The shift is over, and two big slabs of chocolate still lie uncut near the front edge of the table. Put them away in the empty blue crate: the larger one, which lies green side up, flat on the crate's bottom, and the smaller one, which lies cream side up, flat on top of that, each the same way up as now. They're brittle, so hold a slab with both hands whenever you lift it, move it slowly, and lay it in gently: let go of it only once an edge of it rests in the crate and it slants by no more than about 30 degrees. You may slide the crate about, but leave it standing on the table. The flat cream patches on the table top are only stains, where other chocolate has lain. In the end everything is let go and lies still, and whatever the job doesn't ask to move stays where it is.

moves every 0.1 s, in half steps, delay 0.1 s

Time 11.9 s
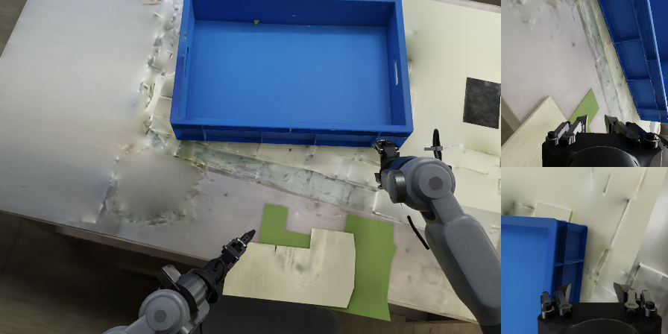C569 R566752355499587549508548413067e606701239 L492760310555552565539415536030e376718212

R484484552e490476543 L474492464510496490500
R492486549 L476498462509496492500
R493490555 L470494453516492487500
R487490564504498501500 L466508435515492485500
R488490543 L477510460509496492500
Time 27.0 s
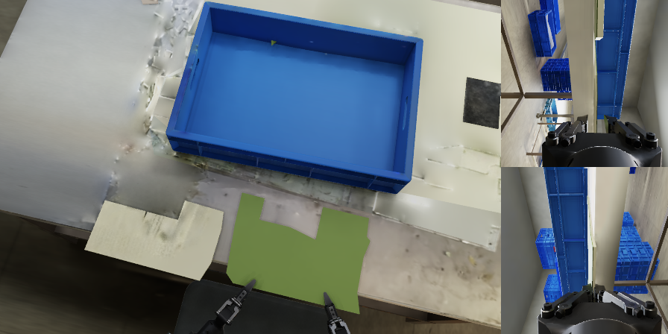C569 R535777279471500596499600500004e590708155 L494776287567500574500400500026e396720183

L508500509500500500494e493506514
L508500511500500500494e493508516
L506498509
L503500505500500500478
L500502502500500500479
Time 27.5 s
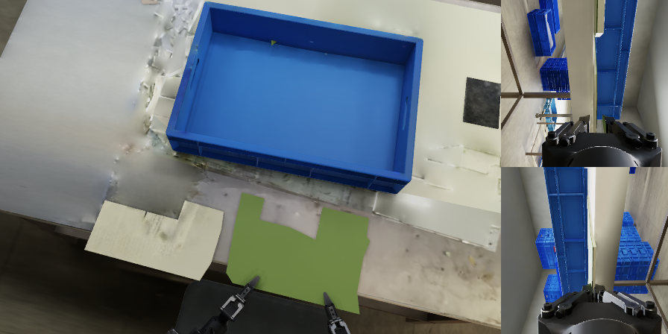C569 R534777279471500596499600500004e590708155 L496776289567500574500400500016e396721186

L498500502500500500489
hold
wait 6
R500494500 L500494502
R500490500 L500490502
R500476502 L500476502
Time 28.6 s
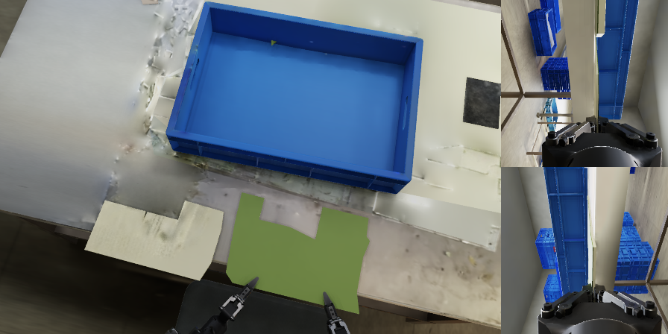C569 R534777279471500596499600500004e591708155 L496776289567501574500400501004e396721186

R499466504 L499464504
R494446511502498500497 L494446511502496498497
R493434518502496500497 L493434514
R490424522504494499497 L489424517504494499497
R487420527504494499497 L486420519504494499497
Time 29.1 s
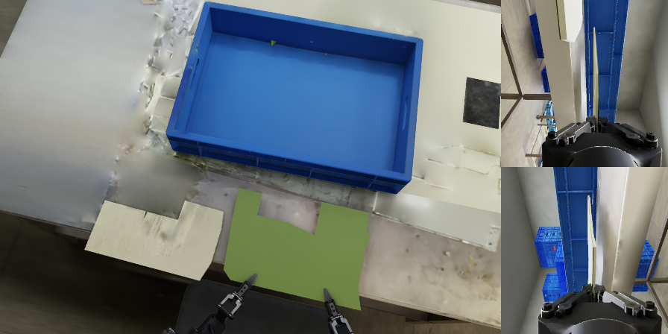C569 R533767281470501595499600498004e595702155 L495767290566502575500400502004e393717183

R486418529504494499497 L484418522504494497497
R486416529504492499497 L484414522504494497497
R486416529504492499497 L484414522504494499497
R484414530504492499497 L484414522504494499497
R489422535502494500497 L489422527502494498497
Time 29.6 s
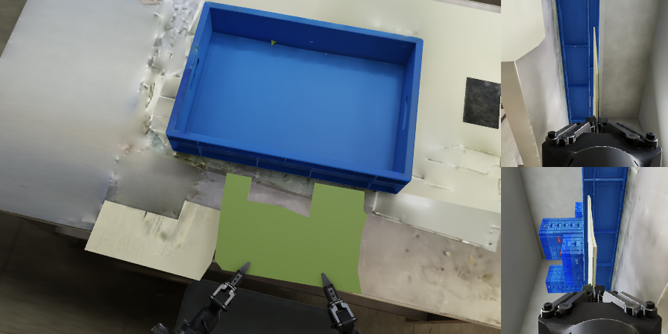C569 R530749288465501594500600499004e603695159 L491749295561502579500400502004e389711179

R496428540500494500497 L494428532502494498497
R504436550500492500497 L504436542500492500497e519510494
R512442557498492500497 L512442549498492500497e528524498
R521452563498494500497 L519452555498494498497
R526460566498494500497 L524460558497496496497
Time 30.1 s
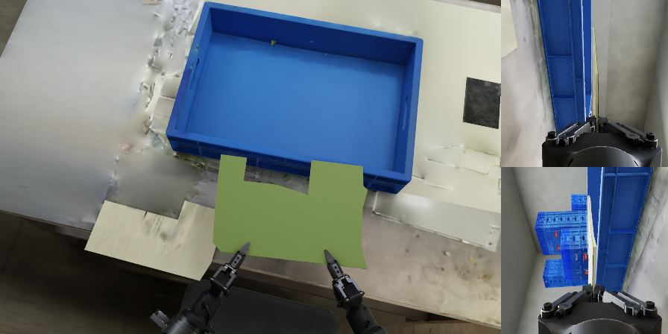C569 R531737300460506591499600493004e610689165 L492737305557506582501400507004e391712179

R520470547 L519472541498496498497
R522470547500496498497 L521472541498496498497
R528476558494496499497 L528476549494496499497
R523472551 L523472542
R523470551500496498497 L521472543500496498497e514538548
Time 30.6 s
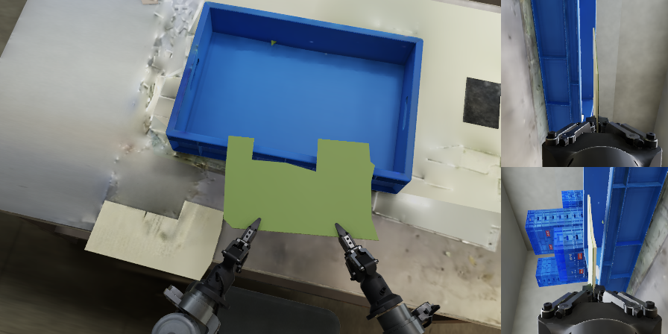C569 R537732313456511589499599488004e614689172 L498732317554511583501401513004e400724187

R528476560494494501497 L528478549494494499497e521546563
R525472550 L525472542
R523472551500498498497 L523472542498496498497
R528478560494496499497 L528480549494496499497
R523472551 L523474542e514530567
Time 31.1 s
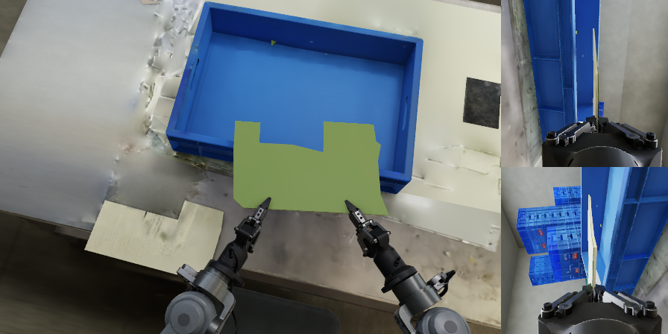C569 R543730326452517586499598480004e615692179 L504730329551518584501402521004e406733199

R523472552500498500497 L521474545498498498497e505528576
R527480562494498501497 L527480554494498501497
R521474551 L521476543
R515474552498500500497e484546532 L516478548498498498497e509516574
R517482562492502502497e477558546 L516484560492500500497e509516594
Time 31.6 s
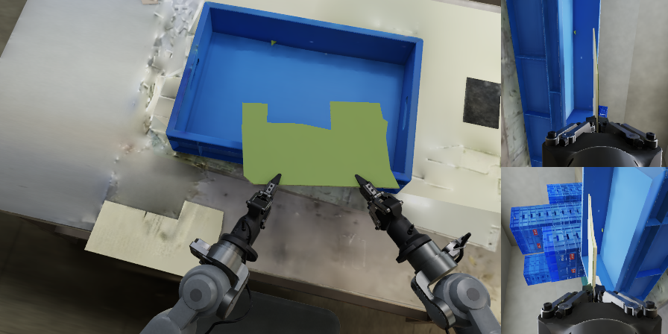C569 R548728337451521584500597475004e614698186 L509727339549523584501403525004e412740214

R511472553 L514472548
R505474552500504502497 L506476550500502500497
R504486558494506501497 L507486562494506499497e504502579
R502480551e474544544 L505480554e494498573
R498478551500504502497e468548545 L501480557500504500497
